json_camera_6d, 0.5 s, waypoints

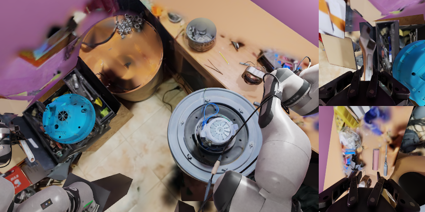R 568 -78 953, 17 6 98, -40 92 1, 56. L -795 198 1201, 5 18 98, 79 -60 7, 34. Camera 1283, -9 -23 -97
{"right": {"position": [0.568, -0.078, 0.953], "rotation": [0.903, 0.392, -0.175, -0.396, 0.918, 0.013], "gripper": 0.056}, "left": {"position": [-0.795, 0.198, 1.201], "rotation": [-0.605, -0.778, 0.170, 0.795, -0.603, 0.069], "gripper": 0.034}}

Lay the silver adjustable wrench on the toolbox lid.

{"right": {"position": [0.568, -0.078, 0.953], "rotation": [0.903, 0.392, -0.175, -0.396, 0.918, 0.012], "gripper": 0.056}, "left": {"position": [-0.790, 0.215, 1.275], "rotation": [-0.606, -0.778, 0.169, 0.795, -0.603, 0.074], "gripper": 0.000}}
